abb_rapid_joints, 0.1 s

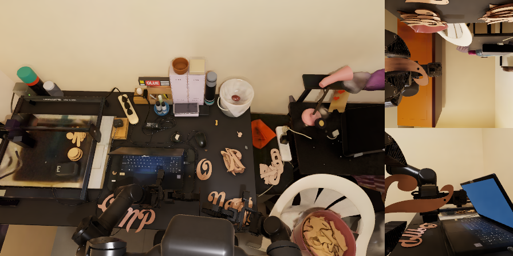R joints 20 -23 5 -97 -77 62 37, 227 -23 191, 26 96 -2, -6 0 -100, 82. L joints -14 33 -40 -74 80 54 -50, 272 1 169, 0 -100 0, 0 0 100, 21. Camera 70 9 1344, 43 2 -90, 3 -100 -1
T_ROB_R: MoveAbsJ [19.8,-23.3,5.1,-97.1,-77.0,61.9,36.8], vmax, fine, tool0;
T_ROB_R: g_MoveTo 81.7;
T_ROB_L: MoveAbsJ [-13.6,33.1,-40.4,-74.2,80.0,54.3,-50.4], vmax, fine, tool0;
T_ROB_L: g_MoveTo 20.8;

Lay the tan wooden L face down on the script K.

T_ROB_R: MoveAbsJ [19.6,-22.7,5.1,-97.0,-77.5,62.2,35.9], vmax, fine, tool0;
T_ROB_R: g_MoveTo 81.4;
T_ROB_L: g_MoveTo 10.0;
